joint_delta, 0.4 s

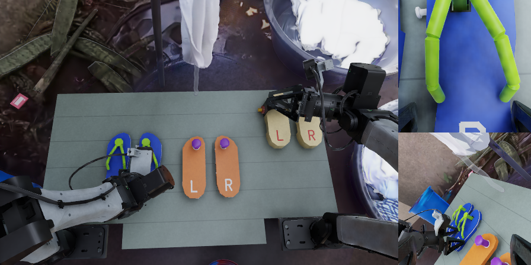R joints -4 85 43 -1 -72 7, 320 -198 328, 29 94 -21, 57 -34 -75, 78. L joints -61 99 29 -6 -24 -57, 182 143 104, 46 0 -89, -3 -100 -1, 80. Camera 55 3 883, 31 -3 -95, -3 -100 2

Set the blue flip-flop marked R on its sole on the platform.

R500500500500500500501 L426328572273475423501
